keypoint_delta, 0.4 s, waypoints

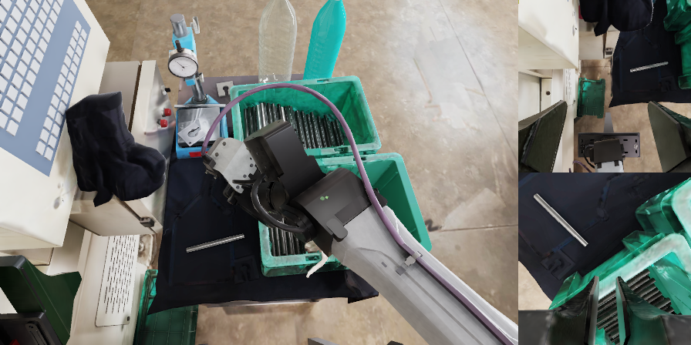R -6 527 191, -49 80 35, 50 -7 86, 18. L -246 337 35, -4 59 81, 100 0 4, 87. Camera 706, 0 90 44, 100 0 0

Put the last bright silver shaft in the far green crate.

R432549506488495426447494427 L500500500505500501496500500
